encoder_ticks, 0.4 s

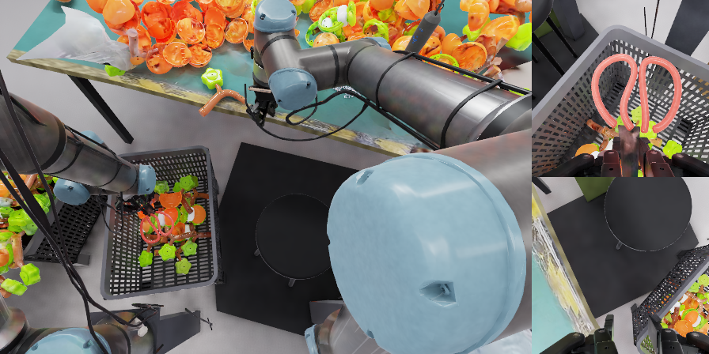R joints 100 -71 102 -122 -88 -35, 541 -67 839, 1 3 -100, -70 71 2, 40. L joints 87 -46 124 -148 -106 -37, 390 342 555, -34 -24 -91, -58 81 0, 22. Camera 82 -12 1490, 39 -6 -92, -8 -100 3
3188,1236,3212,665,1042,1654,40,3034,1519,3457,367,848,1631,22

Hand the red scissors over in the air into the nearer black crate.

3107,1334,3070,717,1027,1522,40,3073,1778,3342,261,896,1777,0
